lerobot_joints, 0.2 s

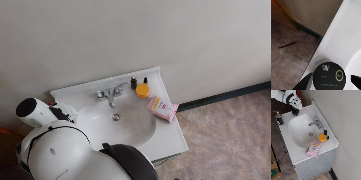R joints 2 14 23 -130 -14 145 55, 489 238 57, 3 0 -100, 44 -90 1, 83. Camera 179 -40 894, 45 -12 -89, -30 -95 -2
{"j1.pos": 2.1, "j2.pos": 14.4, "j3.pos": 23.3, "j4.pos": -129.5, "j5.pos": -13.7, "j6.pos": 144.8, "j7.pos": 54.7, "grip.pos": 98}

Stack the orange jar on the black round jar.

{"j1.pos": -3.1, "j2.pos": 7.1, "j3.pos": 23.5, "j4.pos": -132.1, "j5.pos": -6.5, "j6.pos": 140.3, "j7.pos": 47.0, "grip.pos": 100}
